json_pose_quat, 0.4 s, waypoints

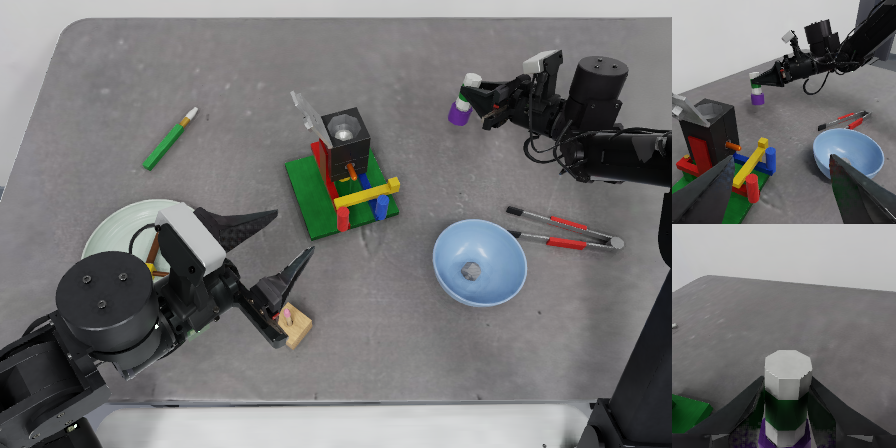R 541 -210 117, 65 71 -28, 64 -70 -30, 24. L 213 60 260, 66 -72 -22, -74 -67 1, 53. Camera -9 14 713, 46 -1 -89, -1 -100 0
{"right": {"position": [0.541, -0.210, 0.117], "rotation": [0.327, -0.773, -0.202, -0.505], "gripper": 0.024}, "left": {"position": [0.213, 0.060, 0.260], "rotation": [0.254, 0.716, -0.313, 0.569], "gripper": 0.053}}

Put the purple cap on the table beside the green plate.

{"right": {"position": [0.489, -0.175, 0.140], "rotation": [0.428, -0.828, -0.060, -0.356], "gripper": 0.000}, "left": {"rotation": [0.255, 0.716, -0.313, 0.570], "gripper": 0.054}}
